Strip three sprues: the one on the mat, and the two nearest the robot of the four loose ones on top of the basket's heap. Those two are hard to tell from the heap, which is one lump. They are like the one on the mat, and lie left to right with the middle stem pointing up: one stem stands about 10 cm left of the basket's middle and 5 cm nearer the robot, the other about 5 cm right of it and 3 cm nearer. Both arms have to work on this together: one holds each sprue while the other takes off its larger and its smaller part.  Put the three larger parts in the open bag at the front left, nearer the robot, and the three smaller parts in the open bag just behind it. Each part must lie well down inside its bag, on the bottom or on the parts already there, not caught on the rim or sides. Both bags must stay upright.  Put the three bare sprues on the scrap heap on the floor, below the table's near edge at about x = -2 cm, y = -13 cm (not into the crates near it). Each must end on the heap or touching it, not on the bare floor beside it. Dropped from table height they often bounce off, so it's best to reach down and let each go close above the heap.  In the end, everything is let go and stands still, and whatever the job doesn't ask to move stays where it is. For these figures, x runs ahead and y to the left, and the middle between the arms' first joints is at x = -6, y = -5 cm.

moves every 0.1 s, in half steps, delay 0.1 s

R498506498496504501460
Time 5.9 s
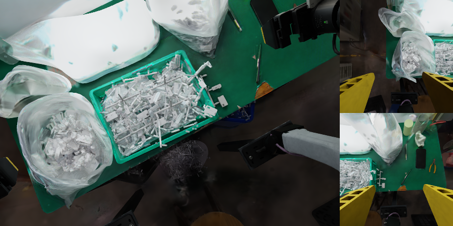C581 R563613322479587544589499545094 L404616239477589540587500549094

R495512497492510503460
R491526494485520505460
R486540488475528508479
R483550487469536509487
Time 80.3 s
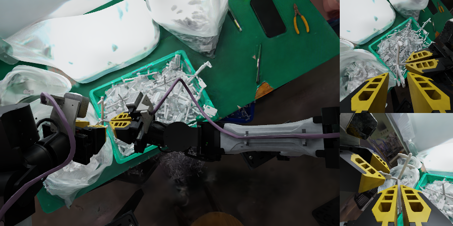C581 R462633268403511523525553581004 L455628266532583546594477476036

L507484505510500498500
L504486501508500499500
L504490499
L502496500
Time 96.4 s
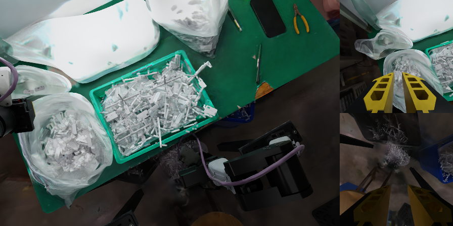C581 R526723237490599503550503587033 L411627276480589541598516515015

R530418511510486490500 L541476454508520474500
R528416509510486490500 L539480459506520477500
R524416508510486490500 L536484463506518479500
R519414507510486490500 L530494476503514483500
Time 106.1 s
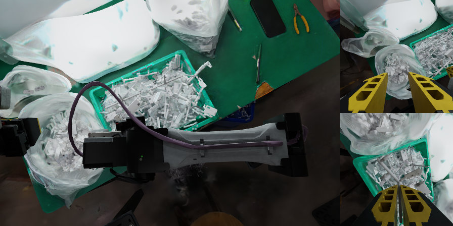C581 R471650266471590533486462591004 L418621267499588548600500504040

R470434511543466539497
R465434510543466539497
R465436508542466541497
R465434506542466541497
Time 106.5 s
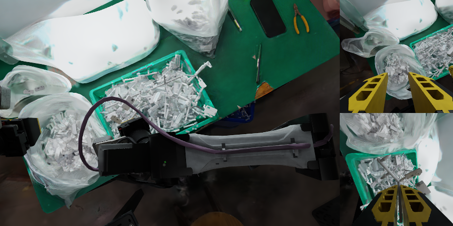C581 R470647267455579542475444579004 L418621267499588548600500504040

R467432506542466541497 L518494501501504496500
R464428504542466543497 L535488502501508494500
R464426502541466546497 L551480503503512491500
R466426502541466546497 L563474503505516491500
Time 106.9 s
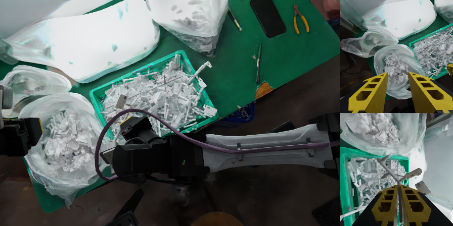C581 R469646269440566545468429562004 L420621268500588547600499502040

R465422500541466546497 L567468502508516488500
R466420502539466548497 L567466500508516488500
R467416500539466548497 L567462498510516488500
R469416499537464548497 L569456498510516490500
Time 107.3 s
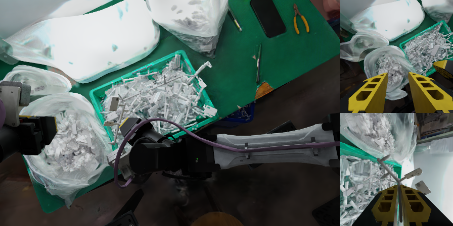C581 R467646268425551543466415542004 L429620269508588547600494494040

R472412503537464548497 L568454496510516488500
R474410501537464548497 L570454496512516488500
R477408498537464548497 L568456494512516488500
R479408496537462548497 L570458494510516488500
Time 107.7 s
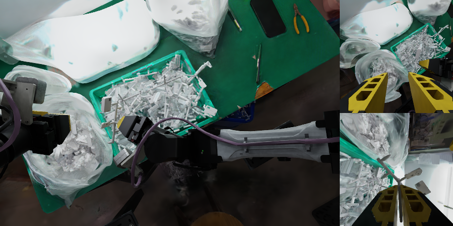C581 R464644270414535536471407521004 L439617270516586548598490485040

R483412493532466545497 L570454494510516488500
R486418492528472542497 L568452496512516488500
R490430488518480533497 L563472503510514488500
R494446489511488527497 L559492510508510490500
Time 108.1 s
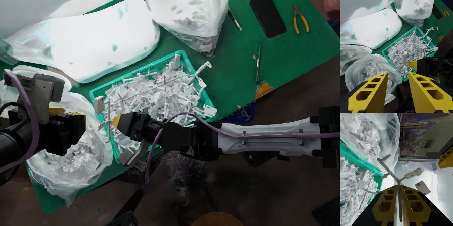C581 R462639270405519526481402504004 L449613271524584549596486477040

R497458492505492519497 L544506519507506493500
R499468496503496516497 L528514523507504495500
R500474498500498514497 L516510524510500496500
R500476500500498512497 L510502521510500496500
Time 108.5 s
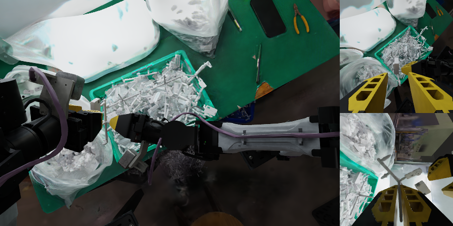C581 R462635269404514523486401500004 L456616273528584547595483473040

R500478502500500510497 L507500519510500498500
R500482502499500508497 L507498517510502498500
R502488500 L509504515508502499500
R502494500 L509504515508502499500
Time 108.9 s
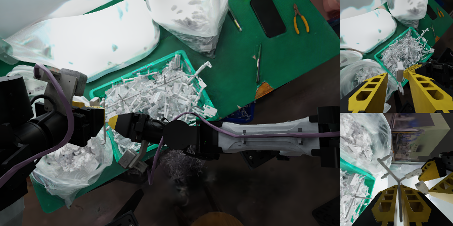C581 R462633269403510522490400500004 L456619275528583548595483474040

L509502515508502499500
L509502515508500499500
L508498513506500499500
L506496509506500499500
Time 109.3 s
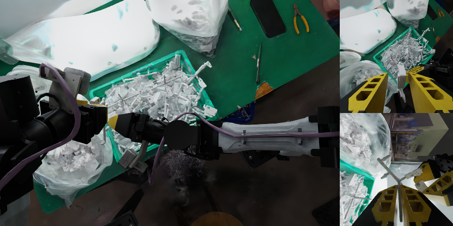C581 R462633269403509522491400500004 L457621276529582549595482473040

L503492506506500501500
L501494506
L501494504
L501494504
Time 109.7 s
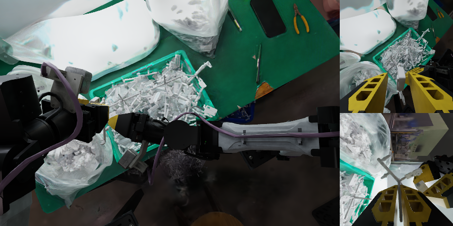C581 R462633269403509522491400500004 L457621277529582549595482473040

L500494502
L500494500
L500494500
L500494498
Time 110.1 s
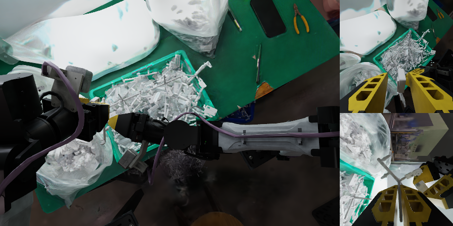C581 R462633269403509522491400500004 L457621278529582550595483473040

L500494498
L502494498
L502494498
L501494496
L499494496
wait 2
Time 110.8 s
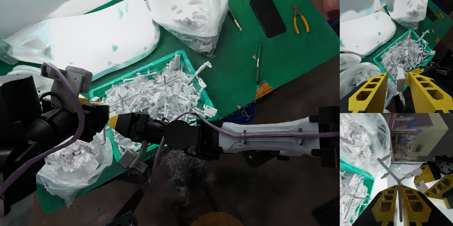C581 R462633269403509522491400500004 L457620278529581551595484473040

hold
hold
L500502500498500498460
L500502500500500498460
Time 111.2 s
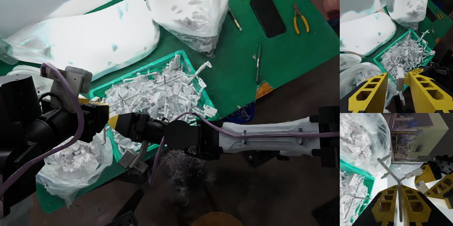C581 R462633269403509522491400500004 L458620277529581551595484473029

L500502500500502498482
L498502502500500500490
L498502502500500500490
L498502502500500500490
L495494497
L492486491
L489480486
L489472482
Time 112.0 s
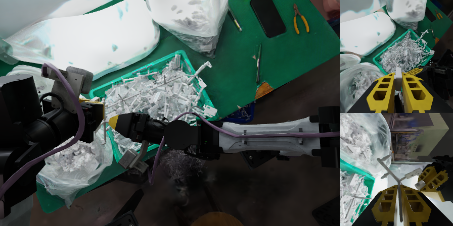C581 R462633269403509522491400500004 L458620277529581551595483472011

L481458471
R501500504 L473446462500498502490
R501508508 L451466454493490507490
R500514512501506494497 L432490447486482513490
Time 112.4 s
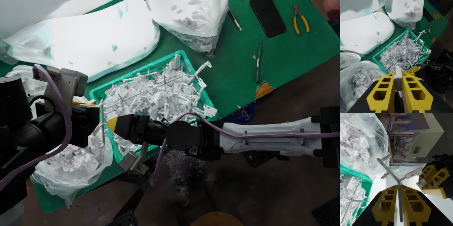C581 R462631268402507520493400500004 L456615274530581551595481473011

R499508506 L431524443476478516490
R498504502 L431542445473478517490
L432552447473476517490
R497500496 L430558447471474517490
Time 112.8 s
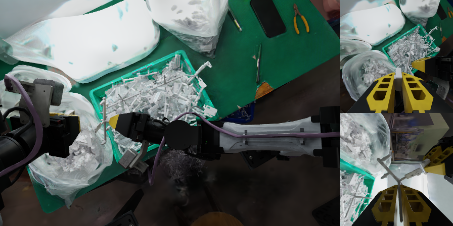C581 R462633269403509523491400500004 L445617268519586547598486486011

R497500496 L432560451473474517490
R497500496 L435560455474476515490
R497500496 L440566460474476515490
L443566465478476512490
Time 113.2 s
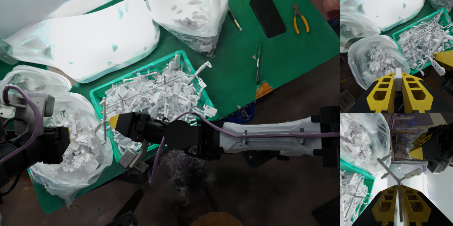C581 R462633269403509523491400500004 L436627261508593535600491500011

L451570474482478511490
L456572479484480511490
L463574488487484508490
L468576493489486508490
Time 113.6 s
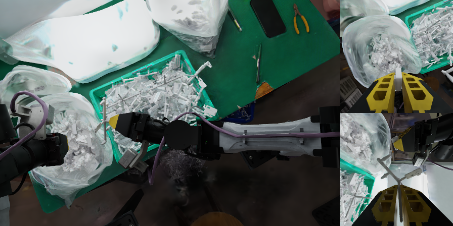C581 R462633269403509523491400500004 L429640257501597524599496510011

L473578499491486506490
R498496498 L476580502493488505490
R500496500 L481584507492488503490
L481588507492490501490
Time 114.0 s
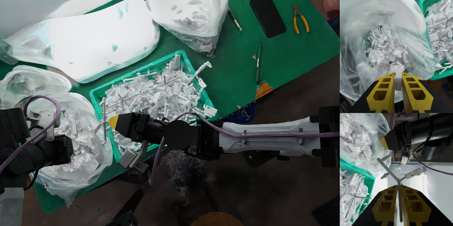C581 R462633269403509523491400500004 L427652255499598519599498515011

L485564509492492501490
L485560507492492501490
L487554506494492503490
L488558502492494501490
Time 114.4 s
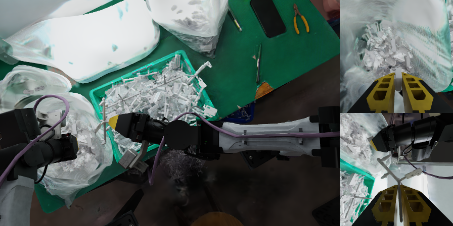C581 R462633269403509523491400500004 L426662256498599517598498518011

L489552498490494500490
L490544500492494499490
L491538497492494501490
L493536495492496501490
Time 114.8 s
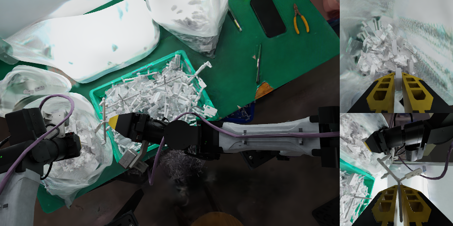C581 R462633269403509523491400500004 L425668257498599516598498520011

L495536493490496500490
L495536493490496500490
L494536491490496500490
L494536491490496500490
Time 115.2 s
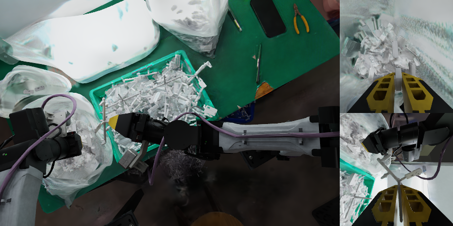C581 R462633269403509523491400500004 L425671257498599515598499521011

L496528489490496500490
L496522490490496500490
L496518489492496499490
L496518489492498499490
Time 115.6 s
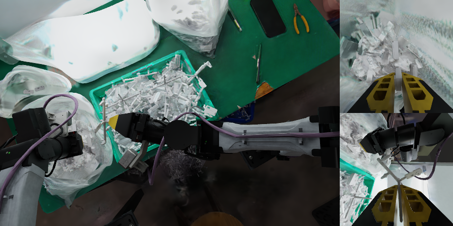C581 R462633269403509523491400500004 L425673258498599515598499521011

L496518489490498500490
L498518486490498500490
L498514488492498499490
L498508490494498499490
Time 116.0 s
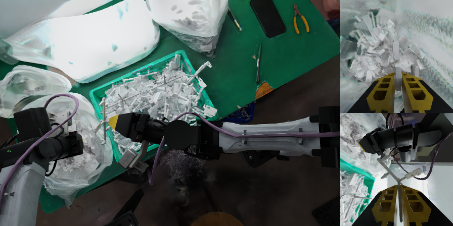C581 R462633269403509523491400500004 L424674257498599513598499522011

L501504492
L501502494
L501502496
hold
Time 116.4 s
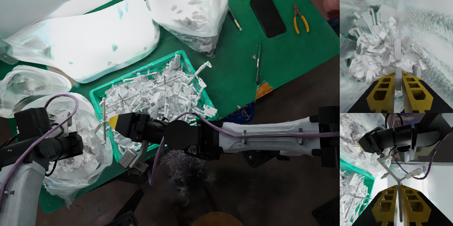C581 R462633269403509523491400500004 L424675257498599512597500522011

hold
hold
L500500500500500500526
L500500500500500500526
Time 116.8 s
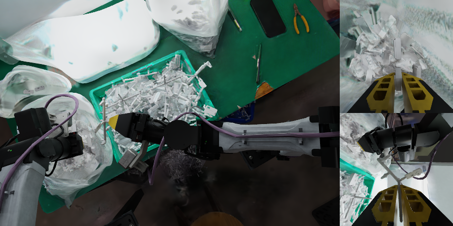C581 R462633269403509523491400500004 L424675257498599512597500522013

L502476500502504500521
L502452500506506499500
L504412499511510496500
L503372506522516496500
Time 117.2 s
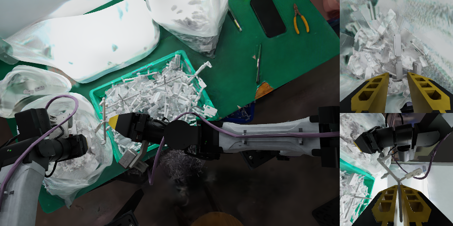C581 R462633269403509523491400500004 L424674255499600509597499523036

L506346509528520495500
L513340504527524493500
L520350497523524492500
L523358490521526490500
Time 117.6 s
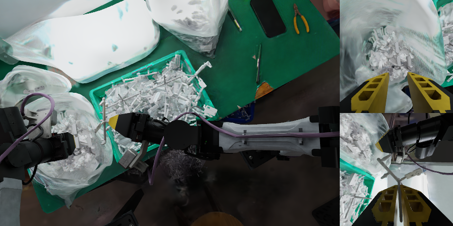C581 R462633269403509523491400500004 L423654257501598520598496517036

L532364486520526488500
L540364487523528490500
L556374486525530490500
L569382488527530489500
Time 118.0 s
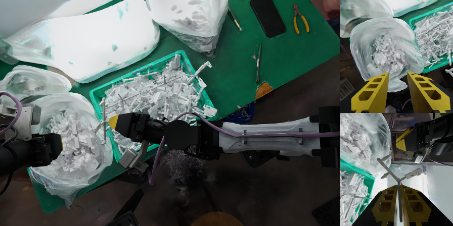C581 R462633269403509523491400500004 L425635257507596528599491508036

L583400487526530487500
L592410494529532489500
L601426496530530489500
L599432499532528488500
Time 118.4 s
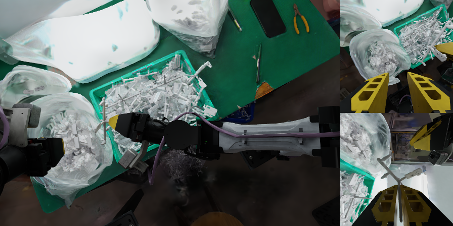C581 R462633269403509523491400500004 L434623256515592535599486496036

L598438503533526490500
L595446508532522488500
L583472522529518489500
L569494533527514489500
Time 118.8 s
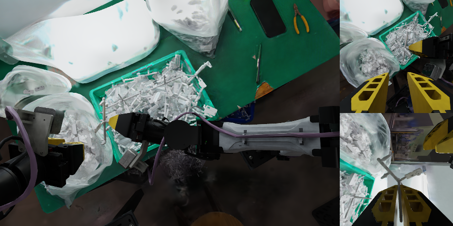C581 R462633269403509523491400500004 L448617255523588541597483482036

L544494533523508492500
L531496535521506494500
L523492537524504496500
L520500533520504497500
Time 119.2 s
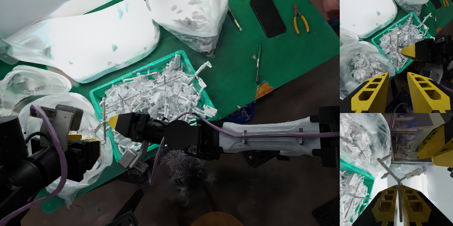C581 R462633269403509523491400500004 L454622258527586543596481479036

L519492527520504497500
L517484526520504499500
L516482524520504499500
L516486522518506499500
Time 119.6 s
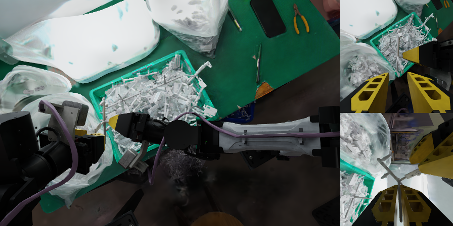C581 R462633269403509523491400500004 L455626261527586543596480479036

L514488520518504499500
L514488520518504499500
L514488520516504499500
L513482518516504499500
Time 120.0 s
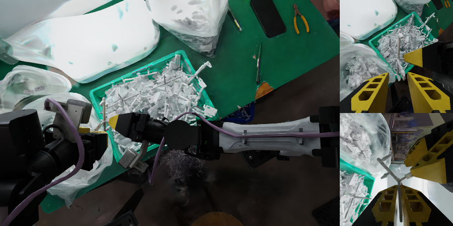C581 R462633269403509523491400500004 L456629262528586544596480479036

L511476516516504501500
L510476512516504501500
L510478510514504500500
L510478510514504500500
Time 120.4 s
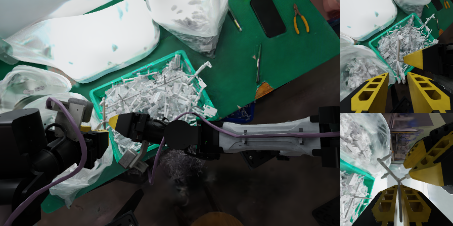C581 R462633269403509523491400500004 L456629263528585545596480478036

L510476510514504500500
L510478508512504500500
L507482505510504500500
L504488501506502499500
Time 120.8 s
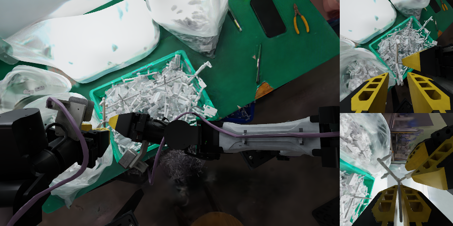C581 R462633269403509523491400500004 L457627264528583548595481477036

L502492502
hold
hold
hold
L502498500500502500464
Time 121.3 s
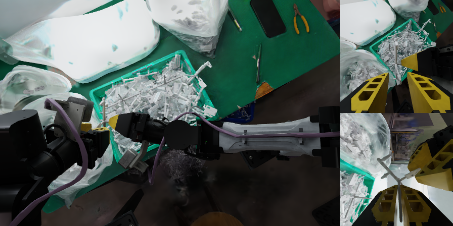C581 R462633269403509523491400500004 L457626264528582549595482476036

L500500500500500500464
L500500500500500500484
hold
hold
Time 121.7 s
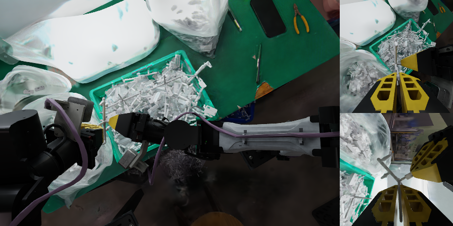C581 R462633269403509523491400500004 L457626264528582549595482476004

hold
L497492494
L494484489
L493476485
L493470481
R498506502 L481460475500500502497
R498514502 L470452469499498504497
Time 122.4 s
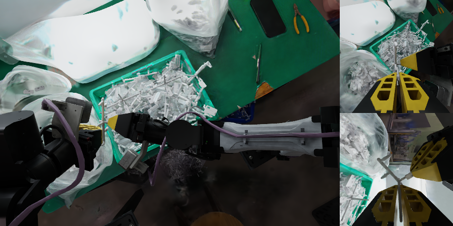C581 R462630268402506521494400500004 L457624264529582549595481475004

R519526493497504484497 L447472489496490513497
R542540485495504472497 L431498510492482524497
R563528467494500468497 L424536532485478529497
R575510450491498469497 L419556547480474534497
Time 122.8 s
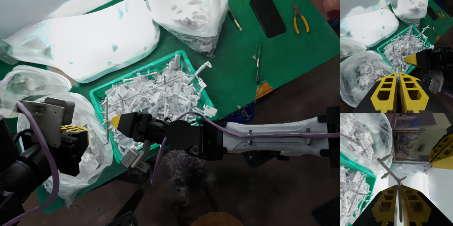C581 R465633269404514524486401500004 L451617263523582553597486479004

R579512441490498467497 L412554552482472536497
R581528443487498462497 L408542555489470539497
R584544449488500455497 L404532557493470540497
R585548451487500451497 L403532560495468540497
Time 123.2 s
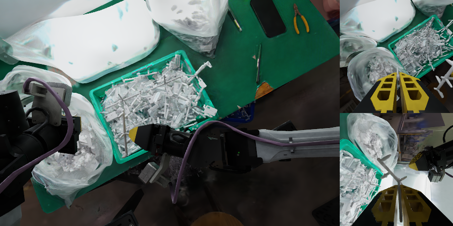C581 R477630260406527521473404503004 L442625271506589546599499489004

R585542451488502453497 L403532562495466540497
R583528451488502455497 L403536560493464540497
R585520451489502459497 L403534560493464540497
R585518455489504459497 L403532558495464540497
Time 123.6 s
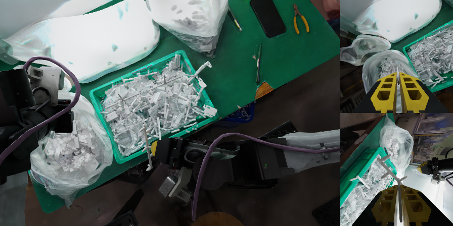C581 R489635252414548519452412507004 L432631280486590542599516500004

R587522454489504459497 L402532556495464540497
R590526456488504457497 L400530554495464540497
R590532458488504457497 L400530554493464540497
R590536458489506459497 L400532552493464540497
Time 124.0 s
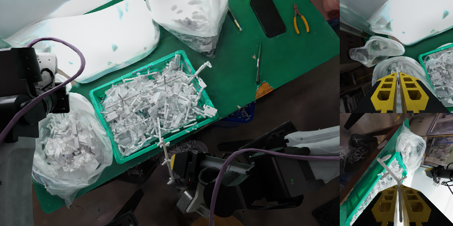C581 R501637244425565516436424510004 L421637289467587536594531511004

R586546460489506461497 L400538546490466538497
R581552463489506461497 L401542540490468536497
R572562469489506463497 L402548531489468530497
R565570468488506466497 L403552527488470526497
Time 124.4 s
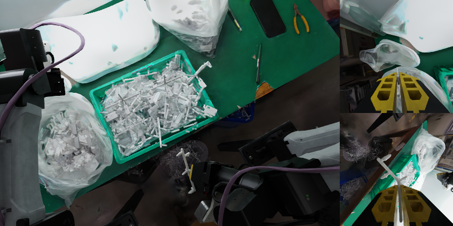C581 R514644239439578515423437513004 L410643298451583528587545520004

R555584468488504468497 L408560518487474520497
R550598471491502469497 L413566511485476517497
R541604477491502471497 L418572504484478511497
R530602476490500477497 L419574504483480509497
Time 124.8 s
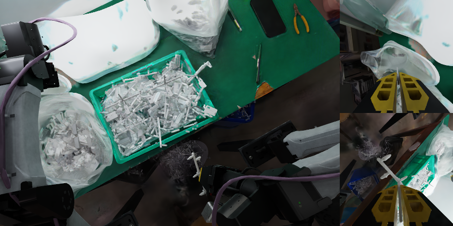C581 R521655236451586514415450516004 L399652303443580519582552525004

R517598479489500484497 L424578497481482505497
R506596479488498488497 L427582490478484504497
R500596480488498492497 L441570486480486503497
R495596481489498494497 L452558482483490505497
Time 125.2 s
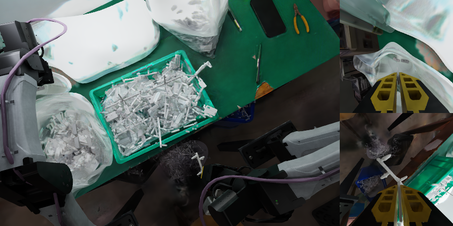C581 R525670235460591513410459516004 L390662306443581512580553529004

R493594483489498494497 L462546480485492505497
R491592485489498494497 L468536481487494506497
R489592484489498496497 L469536483489496506497
R491592483489496496497 L467538485489496506497
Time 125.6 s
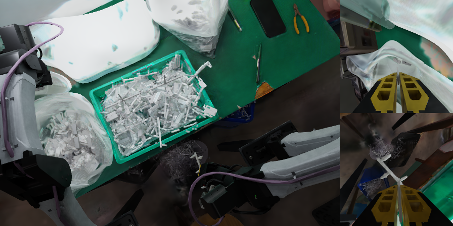C581 R526685235465593513409463518004 L387666306443582509580553529004

R491594485489496496497 L467542484489496506497
R491592485489496496497 L468546481487496504497
R491590485489496496497 L470550481487496504497
R491590483489494496497 L475548482487496504497
